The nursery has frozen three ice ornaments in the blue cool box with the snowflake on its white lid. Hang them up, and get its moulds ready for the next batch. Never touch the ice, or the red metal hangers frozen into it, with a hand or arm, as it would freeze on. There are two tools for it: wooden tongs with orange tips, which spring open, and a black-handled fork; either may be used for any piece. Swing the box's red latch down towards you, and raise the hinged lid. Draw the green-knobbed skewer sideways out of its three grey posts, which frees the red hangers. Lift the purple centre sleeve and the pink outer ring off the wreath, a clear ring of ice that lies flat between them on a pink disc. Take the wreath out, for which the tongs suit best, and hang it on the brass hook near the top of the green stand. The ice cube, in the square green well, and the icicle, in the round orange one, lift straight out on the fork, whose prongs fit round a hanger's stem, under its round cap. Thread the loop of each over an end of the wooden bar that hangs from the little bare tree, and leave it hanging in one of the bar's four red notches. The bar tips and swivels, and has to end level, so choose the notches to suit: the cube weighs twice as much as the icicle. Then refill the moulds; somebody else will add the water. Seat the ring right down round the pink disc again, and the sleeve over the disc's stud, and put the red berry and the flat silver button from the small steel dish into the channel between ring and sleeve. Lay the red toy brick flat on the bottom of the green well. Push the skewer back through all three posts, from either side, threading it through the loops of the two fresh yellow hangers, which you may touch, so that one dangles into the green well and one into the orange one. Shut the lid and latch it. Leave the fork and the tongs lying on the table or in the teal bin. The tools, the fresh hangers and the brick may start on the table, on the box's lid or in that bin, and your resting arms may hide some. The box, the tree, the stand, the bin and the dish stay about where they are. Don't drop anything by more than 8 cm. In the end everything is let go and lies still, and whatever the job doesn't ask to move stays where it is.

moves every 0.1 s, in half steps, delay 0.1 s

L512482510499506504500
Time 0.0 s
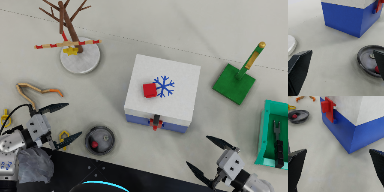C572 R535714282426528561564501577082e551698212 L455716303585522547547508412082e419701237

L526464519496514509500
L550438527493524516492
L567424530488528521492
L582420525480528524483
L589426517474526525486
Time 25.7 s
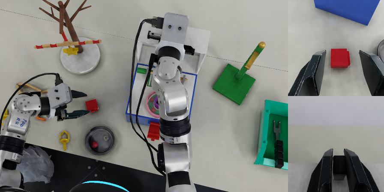C572 R520672353518529594598500481014e519680273 L462723315584550521526498403045e420695260

R507516505492502502500
R506512501
R506512499494500501516
R506512499494500501516
R504504501498500500510
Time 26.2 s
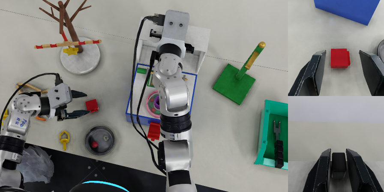C572 R521674354518533593598500481024e519678273 L462723315584550521526498403045e420695260

R500496502
R498496500
R498496500
R498496500
R498496500
R498496500
hold
R498496500
hold
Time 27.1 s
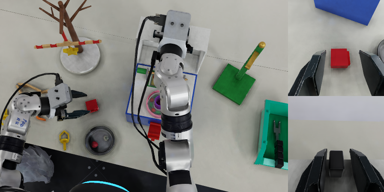C572 R521675354518533592598500481029e519678273 L462723315584550521526498403045e420694260

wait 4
R497484482 L485494505500492500500
R493470463 L470488512500484500500
R493458444 L451476520500472498500
R496462436500498502500 L444468527499466496500
R500474449 L455472521499472496500
R524488455506490499508 L459474522499472494500
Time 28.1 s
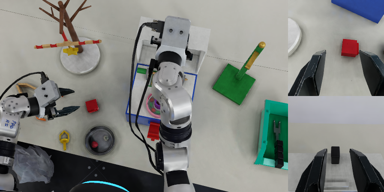C572 R519665345517531594598501481029e518679273 L453720318579551534541498409045e417693257

R548498454511482496508 L457476521499470496500
R549498456515478495500 L459478520499472496500
R536504456511474494514 L465482519499472496500
R538516456505472495514 L467484519499472496500
R550524452501472494507 L465486517498470498500
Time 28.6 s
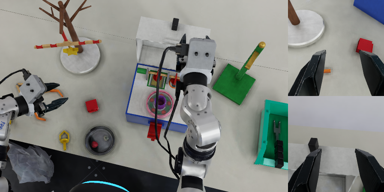C572 R531664335507523597600499493047e530685269 L445716322571550549559495420045e415691255

R530518468500478498500 L476488511500480500500
R528522466498478498513e568510450 L480490510500480498506
R535532461494476499513e577506434 L478490512500476498506
R552538451492476500507 L474490513498470498500
R525522469494480503500 L483494507498480498500
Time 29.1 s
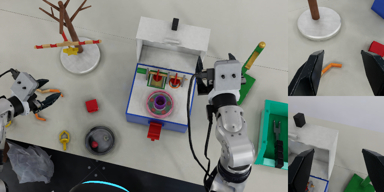C572 R541670326492526596599493510063e548688257 L439714325560551561573495432050e414691253

R530524466493484503512 L485496507497480496500
R539534458488482502512 L482498510497476496500
R555544449486482501506 L480498510497470496500
R536524467493486503500 L485498505498480498500
R536524465493488503506 L487498505498480498500
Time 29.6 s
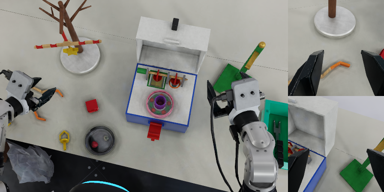C572 R548678317477535591596495527075e559686242 L435714327549552570584493446050e414693252

R543532457488486500506 L485500505498476498500
R557542446483486497500 L485500507498472498500
R542522465492490500500 L489500504498480498500
R542522465492492500500 L488500502496480499500
R547532456487490496500 L489500504498476498500
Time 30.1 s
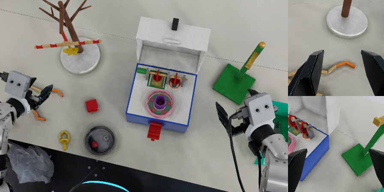C572 R553686308465544583592499540081e563683231 L432714328536553577592492462050e416695251

R559544446482488493500 L489500504498472498500
R544526463491492496500 L493500503498482498500
R544526465491492494500 L492500502496480499506
R547538458484490493500 L490502502496474499506
R554544453482492491500 L490504502496472499500
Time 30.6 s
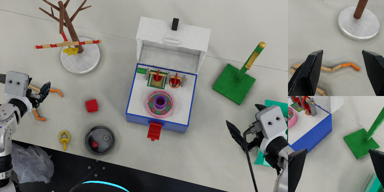C572 R561694299457553573587501550081e564680226 L430714329523555581597491479054e419698252

R549540458484492491500 L488504500494468499500
R544534463486494492500 L487506498494462499500
R534522475491498494500 L487508496492458500500
R524508485 L487510496492456500500
R515498491 L487510494490456502500
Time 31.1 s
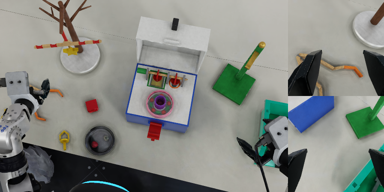C572 R567702292454562564583503556081e564679225 L427715329500557582599488508056e429704256

R513496493 L486512492488456502500
R513496495 L484512491489456504500
R513496495 L486514489488456502500e550504519
R511496496 L488512488489458504500e548502517
R507498497 L497510493490460500500
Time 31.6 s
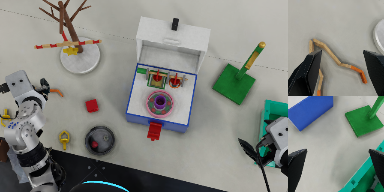C572 R568702292455563564583502556081e564678224 L423717327472563572590491543056e442706262

R504498499 L503512493490460500500
L494514489486458503500
L496514489487460505500
L498510490489464504500
L503506493493474503500
